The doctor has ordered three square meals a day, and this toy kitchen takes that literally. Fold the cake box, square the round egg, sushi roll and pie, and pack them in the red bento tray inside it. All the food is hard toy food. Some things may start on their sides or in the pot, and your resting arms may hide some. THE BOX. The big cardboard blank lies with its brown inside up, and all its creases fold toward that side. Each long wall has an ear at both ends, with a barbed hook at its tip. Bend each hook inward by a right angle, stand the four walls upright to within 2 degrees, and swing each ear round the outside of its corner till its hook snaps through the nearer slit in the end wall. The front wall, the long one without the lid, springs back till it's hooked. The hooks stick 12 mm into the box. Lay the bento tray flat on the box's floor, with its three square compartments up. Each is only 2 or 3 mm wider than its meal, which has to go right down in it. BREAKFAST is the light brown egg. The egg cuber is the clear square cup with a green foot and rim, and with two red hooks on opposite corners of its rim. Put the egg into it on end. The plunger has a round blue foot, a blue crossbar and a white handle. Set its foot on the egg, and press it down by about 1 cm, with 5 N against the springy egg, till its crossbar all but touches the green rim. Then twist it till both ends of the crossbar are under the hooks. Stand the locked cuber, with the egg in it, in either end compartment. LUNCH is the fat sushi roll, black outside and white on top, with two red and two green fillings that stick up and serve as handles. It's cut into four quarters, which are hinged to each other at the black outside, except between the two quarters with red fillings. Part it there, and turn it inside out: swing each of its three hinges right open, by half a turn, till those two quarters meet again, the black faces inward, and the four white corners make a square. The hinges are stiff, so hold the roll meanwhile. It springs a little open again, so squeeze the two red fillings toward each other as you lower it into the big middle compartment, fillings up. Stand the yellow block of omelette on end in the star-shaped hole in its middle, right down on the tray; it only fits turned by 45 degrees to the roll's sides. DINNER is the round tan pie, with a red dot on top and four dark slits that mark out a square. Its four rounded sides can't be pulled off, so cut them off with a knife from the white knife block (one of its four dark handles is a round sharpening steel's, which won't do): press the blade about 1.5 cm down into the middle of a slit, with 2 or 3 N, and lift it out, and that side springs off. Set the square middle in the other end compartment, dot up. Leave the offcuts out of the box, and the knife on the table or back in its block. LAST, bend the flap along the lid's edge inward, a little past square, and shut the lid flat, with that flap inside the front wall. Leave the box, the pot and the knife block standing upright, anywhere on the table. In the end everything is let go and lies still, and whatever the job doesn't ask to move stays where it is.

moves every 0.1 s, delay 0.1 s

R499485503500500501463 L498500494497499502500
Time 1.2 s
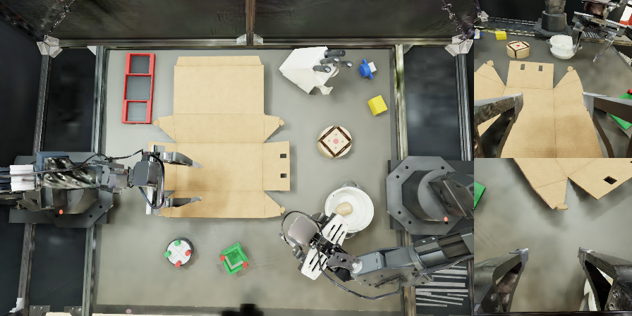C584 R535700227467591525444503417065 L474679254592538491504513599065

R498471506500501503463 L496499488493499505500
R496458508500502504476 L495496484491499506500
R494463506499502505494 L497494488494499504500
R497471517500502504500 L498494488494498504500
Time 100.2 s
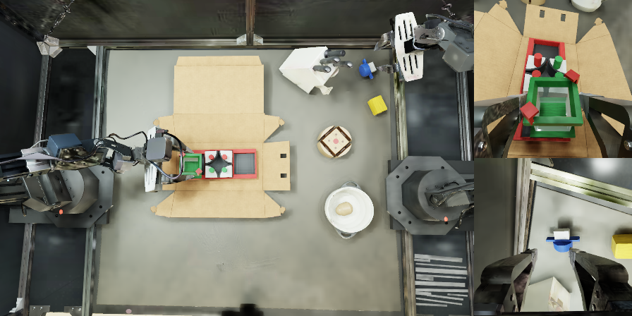C584 R588699337485597519479478595041 L466697266578562490497519598056

R504515497496501499500
R504515497496501499500
R504515497496501499500
R503511498497501499500
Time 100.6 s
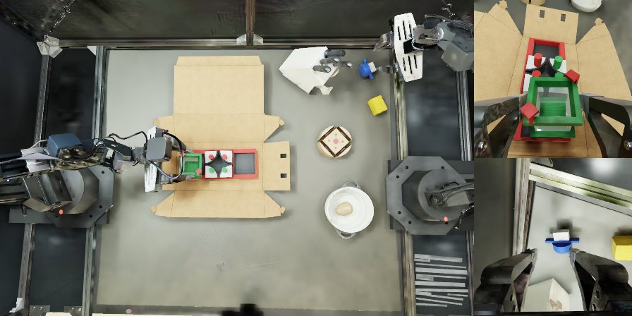C584 R589701337485597517479480596040 L466697266578562490497519598056

R503507498
R501504498
R500503498
R501502499
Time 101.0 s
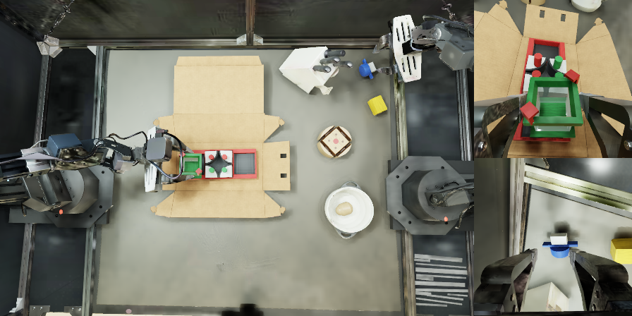C584 R589702337486598516480481596040 L466697266578562490497519598056

hold
R501501498
hold
R500501498
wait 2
L499498501501500499490
L499495501502501498490
L498500501
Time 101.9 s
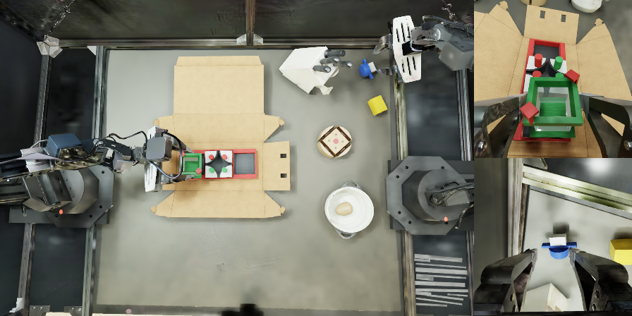C584 R589703337486598516480482596040 L466696267578561491497518598056

L498506499500500500490
L497511498
L495514496498500503490
L495515497498501503490
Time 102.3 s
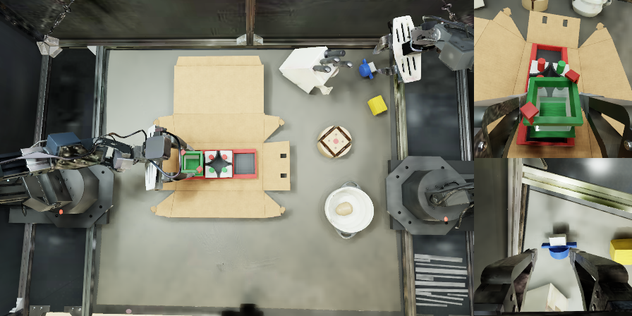C584 R589703337486598516480482596040 L466697267579560492497517598056

L496515497
L496513497
L496510497
L496508497
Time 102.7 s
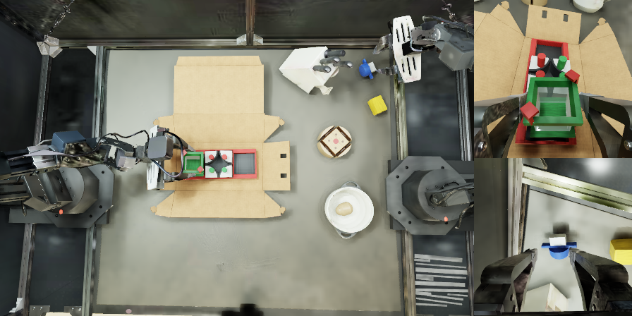C584 R589703337486598516480482596040 L467699268579561491497518598056

L495507496
L495506496
L495507496
L496505497
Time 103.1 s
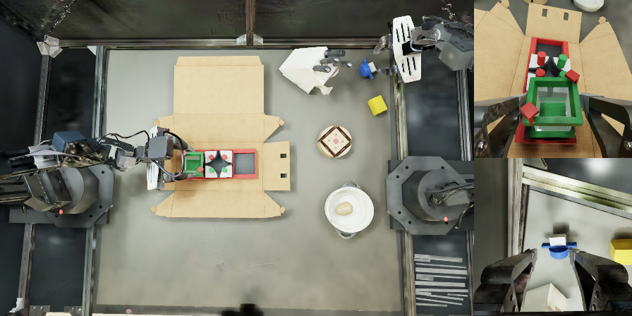C584 R589703337486598516480482596040 L466700267578562490497519598056

L498503498
L498502499
hold
hold
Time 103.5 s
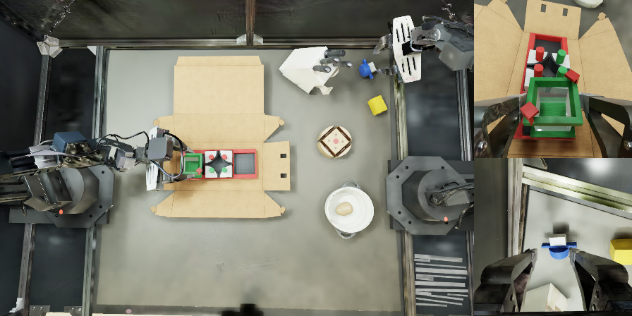C584 R589703337486598516480482596040 L465701267578562490498519598056

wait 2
L506497505501500499490
L511495508
L511494510
L509495509
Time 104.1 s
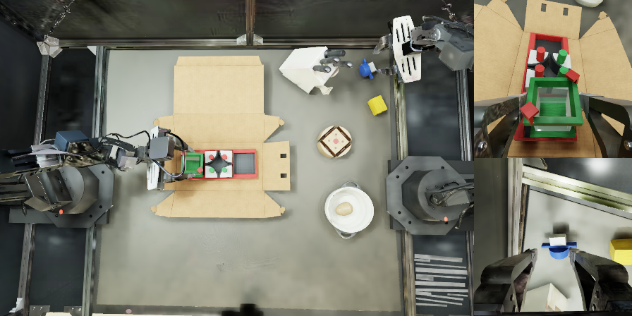C584 R589703337486598516480482596040 L467701268577562490498518598056

L507496506
L506497503
L503499502
L500502500
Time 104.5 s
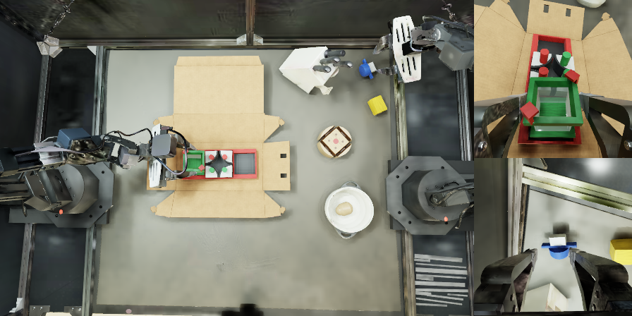C584 R589703337486598516480482596040 L467701269577562490498518598056

hold
L499503500
L499503500
L498504498502499498490
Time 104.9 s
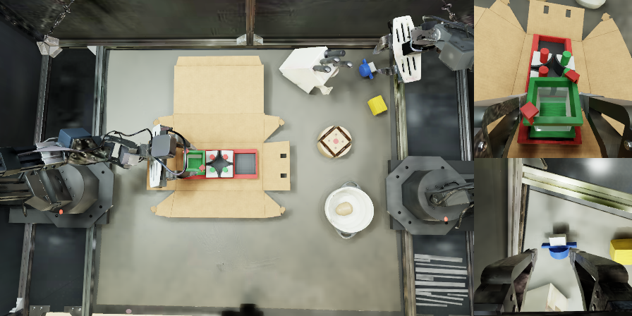C584 R589703337486598516480482596040 L467702269578562490498518598056

L497504497505499495490
L497503496506499493490
L498503495507499492490
L497504495506499492490
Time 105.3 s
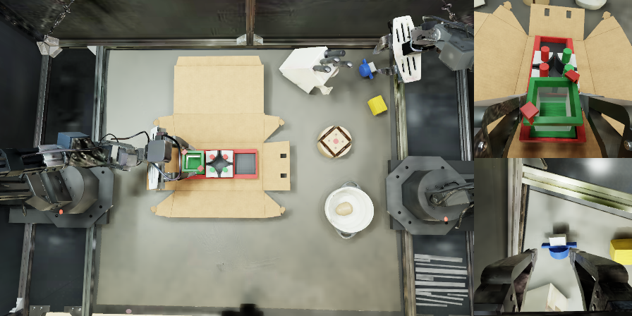C584 R589703337486598516480482596040 L466703269582556496499509600056

L497504495506499492490
L498503496503499495490
L499501496
L499500497
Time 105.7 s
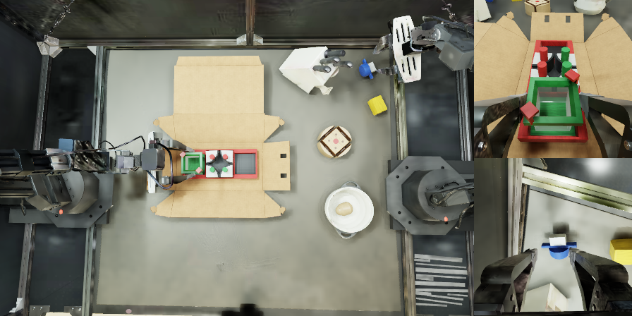C584 R589703337486598516480482596040 L465704268586551500498504600056

L500500497
L500501497
L500500497
L499500497
L499500497
L500500498
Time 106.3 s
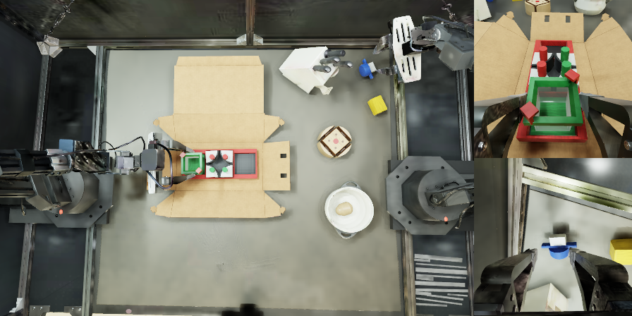C584 R589703337486598516480482596040 L465704268586551500498504600056

hold
hold
L500500499500500500514
L500500499500500500510
L500499500501500500508
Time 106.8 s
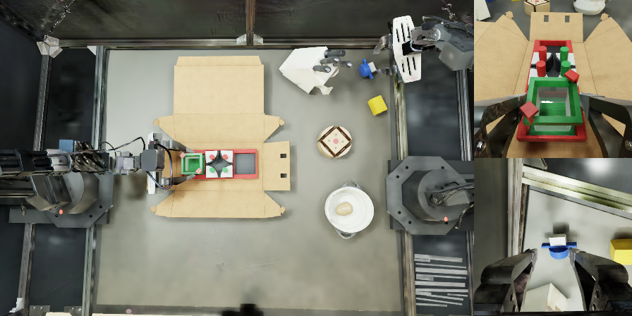C584 R589703337486598516480482596040 L465704267586551499499504600063

hold
L500499502
hold
hold
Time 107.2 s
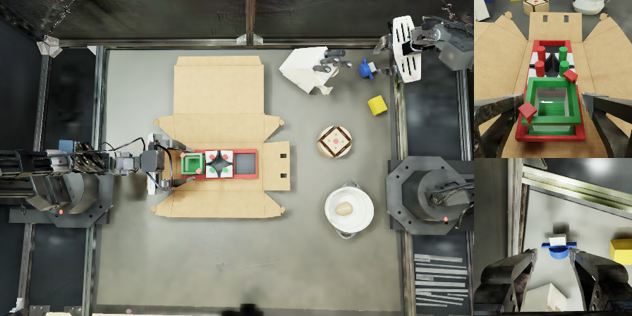C584 R589703337486598516480482596040 L465704267586551500498503600064

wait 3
R501508498
R502514497499500500500
R502517496
R502517496
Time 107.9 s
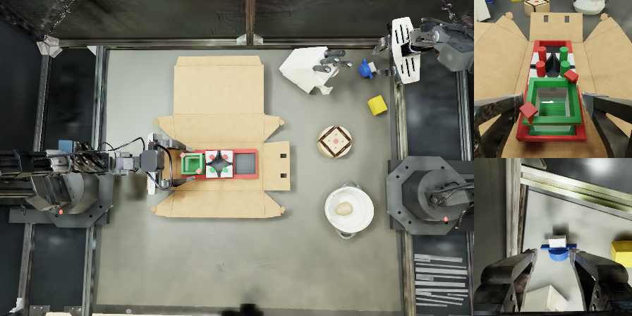C584 R589705336486598516480482596040 L465704267586551500498503600064

R502515498498499499500
R502514497
R502512498
R502510500
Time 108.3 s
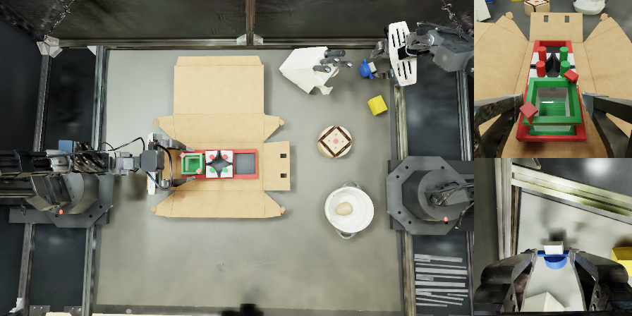C584 R590709336486598515479483596040 L465704267586551500498503600064

R501510500
R501510501500500500500
R500509501
R501507500
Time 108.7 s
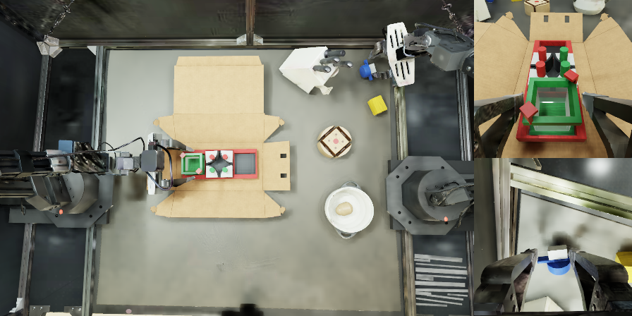C584 R589711337486598515479482596040 L465704267586551500498503600064

R501505498
R501504498
R501504497
R501504497
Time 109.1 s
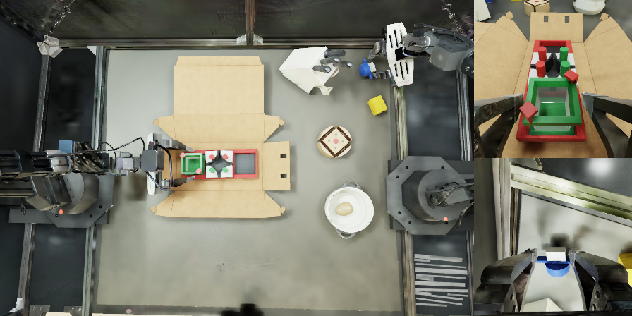C584 R589711337486598515479482596040 L465704267586551500498503600064

R501503498
R501503498
R501502499
hold
hold
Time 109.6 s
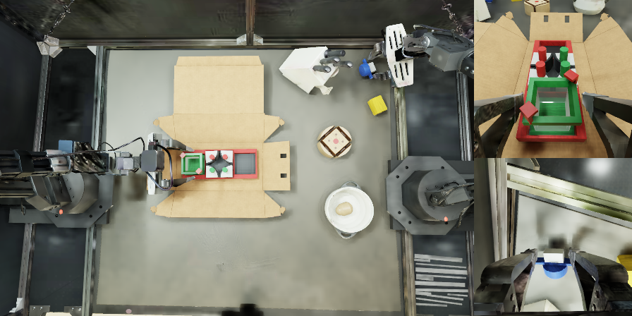C584 R590712337486598515479483596040 L465704267586551500498503600064

hold
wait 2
R499500500500500500471
R499500500500500500471
R499500500500500500483
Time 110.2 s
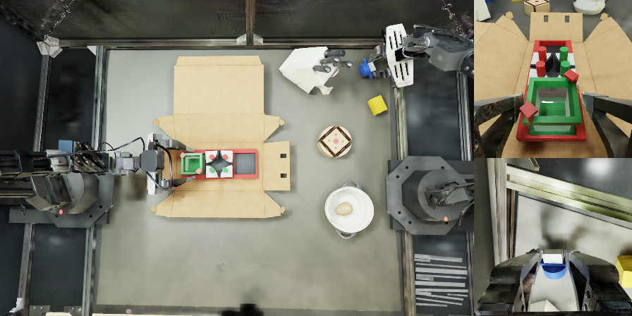C584 R590712337486598515479483596028 L465704267586551500498503600064

R501501499500500500485
R500500500500500500485
R500500500500500500485
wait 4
R499483491501500500490 L503487501500500499500
R497465483502500501490 L506473503501500497500
R494459476504499501490 L506470503
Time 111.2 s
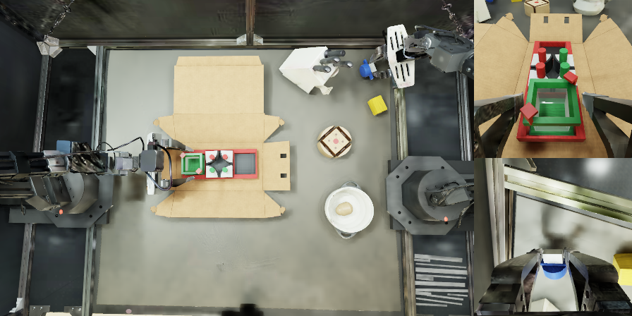C584 R590708334486598515480482596028 L465701267586551500498503600064

R491463471504498501490 L506474502
R490469468504498501490 L505477502
R493479479503498501490 L505484501
R490479483508494503490 L503478496503502499500
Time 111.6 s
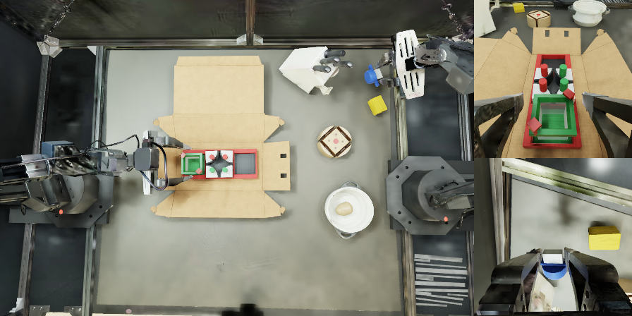C584 R588697325484597519479478595027 L465694268587550501498503600064

R486475483513490505490 L500470492505504498500
R478476479516486506490 L495475483510507501500
R474483477515484506490 L490488476515509504500
R472490475514482505490 L490493471517511506500
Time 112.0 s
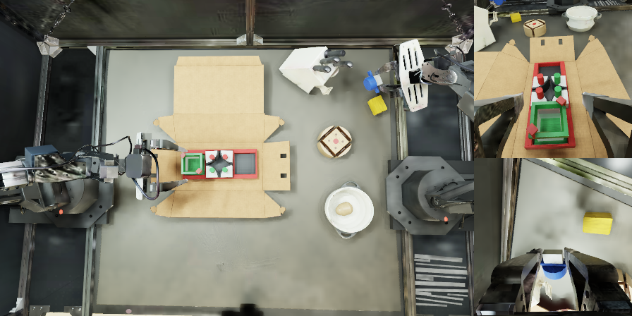C584 R582690318475592532468461587027 L463687263586550500505492600064

R472494473513481505490 L491494470516512507500
R472497472512481504490 L490496472514511509464
R472498472512481504490 L491497472514512510464
R472500472512480504490 L492496472514513510476
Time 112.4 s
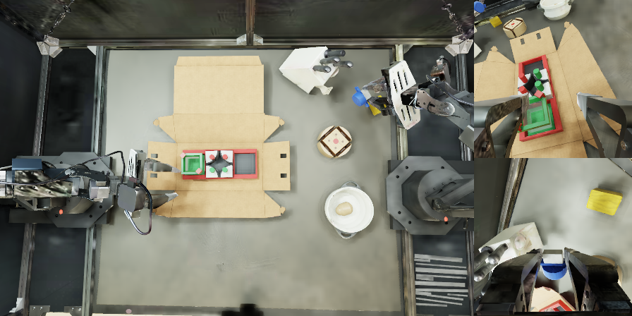C584 R573689308463584538452447570027 L457687252580560498522474594034

R473500472511480504490 L492496473513514511494
R473500472511481503490 L492498473511513513500
R472500472511481503490 L492500473509512514500
R471499472511480503490 L492500474510511514500
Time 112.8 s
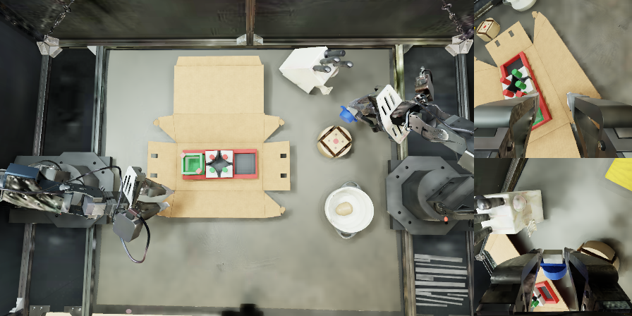C584 R564689299450577539440436549027 L453687243570572495543464583029

R472500471511479503490 L492500474511512515500
R472503470511480502490 L493498475511512515500
R473505470509481501490 L494498476511511515500
R472504469510480501490 L494498477510510515500
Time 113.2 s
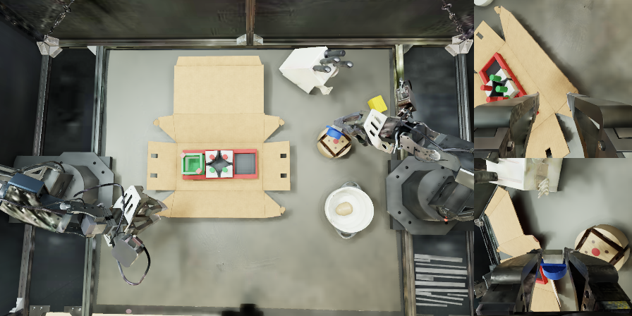C584 R554689289438570536434429524027 L448688235554584496562463570029

R472503469511479500490 L494498477510511515500
R473502471510481501490 L495498478510510515500
R476502474509484501490 L496498481509508513500
R480502479508486500490 L498497484507506511500
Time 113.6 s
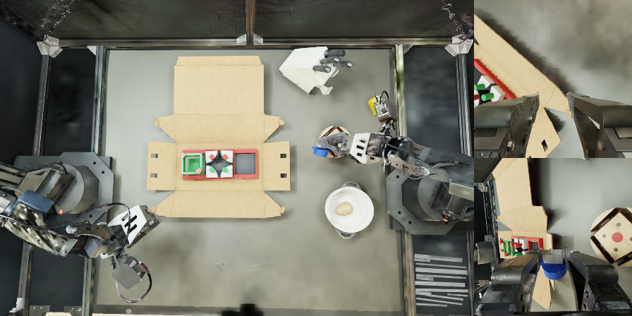C584 R545689279430565529432427501027 L445689229538593502576468556029

R488503487505491500490 L501497489504503506500
R489501490505493500490 L501497491503503505500
R489501490505494500490 L500498492503503505500
R489501488505493500490 L500498492503503505500
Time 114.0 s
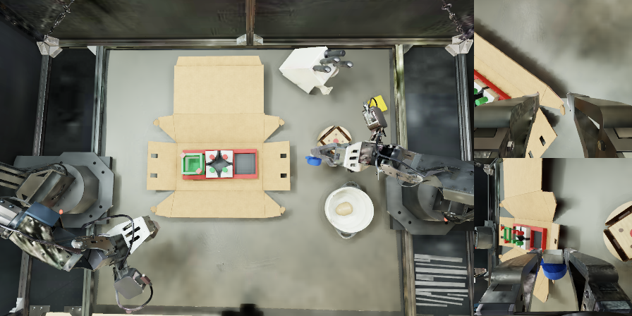C584 R542689275427563526433427489027 L443689226530595505581472551029

R490500490504495500490 L500499493503502504500
R492501492503496500490 L502498493502502503500
R492501493502497500490 L502497493502502503500
R492501493502497500490 L502497494502502503500
